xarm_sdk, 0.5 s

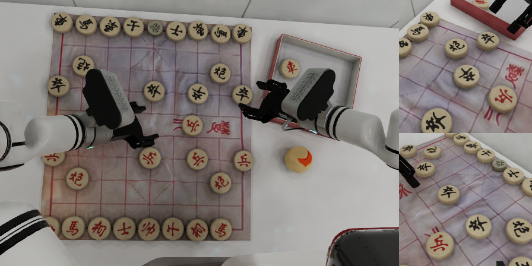R 368 -1 78, 41 51 -76, 77 -63 0, 57. L 311 227 62, 24 -51 -83, -91 -42 0, 57. Camera 153 209 870, 17 -11 -98, -1 -99 11
right.set_servo_cartesian([367.7, -1.1, 78.4, -179.7, -40.8, 50.4])
right.set_gripper_position(779)
left.set_servo_cartesian([310.9, 226.5, 62.5, -180.0, -34.3, -65.3])
left.set_gripper_position(782)

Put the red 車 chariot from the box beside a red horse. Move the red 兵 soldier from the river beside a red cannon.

right.set_servo_cartesian([396.5, -75.7, 69.5, -179.9, -46.1, 49.7])
right.set_gripper_position(789)
left.set_servo_cartesian([304.1, 200.3, 52.3, -180.2, -33.2, -64.8])
left.set_gripper_position(794)
